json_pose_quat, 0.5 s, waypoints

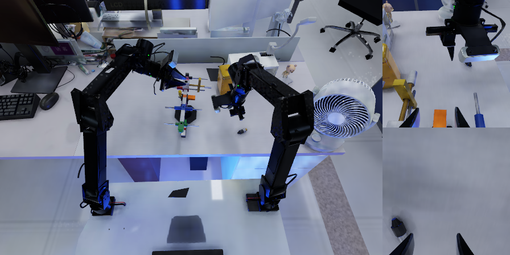R 359 -203 101, 9 11 -99, 98 14 10, 36. L 418 -2 229, -10 -91 -41, -100 10 2, 30. Camera -195 -25 835, 54 0 -84, -3 -100 -1
{"right": {"position": [0.359, -0.203, 0.101], "rotation": [0.004, -0.652, -0.755, -0.071], "gripper": 0.036}, "left": {"position": [0.418, -0.002, 0.229], "rotation": [0.408, 0.567, -0.618, 0.361], "gripper": 0.030}}

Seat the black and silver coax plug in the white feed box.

{"right": {"position": [0.302, -0.233, 0.070], "rotation": [-0.190, -0.543, -0.808, 0.123], "gripper": 0.038}, "left": {"position": [0.418, -0.002, 0.228], "rotation": [0.412, 0.563, -0.618, 0.363], "gripper": 0.031}}
